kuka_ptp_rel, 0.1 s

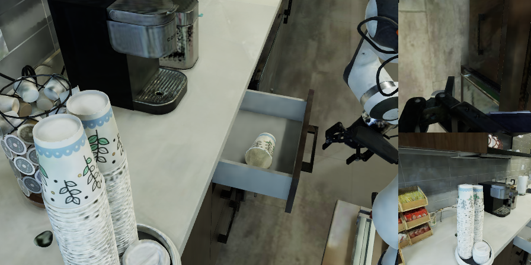R joints -55 30 -18 -131 70 142 -53, 188 -455 -117, 44 8 -90, 89 11 44, 88. Camera 206 526 763, 32 -68 -66, -91 -42 0

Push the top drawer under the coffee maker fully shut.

PTP_REL {A1 0.10, A2 0.52, A3 0.57, A4 0.22, A5 1.04, A6 0.73, A7 -0.63}
GRIP(87.6)
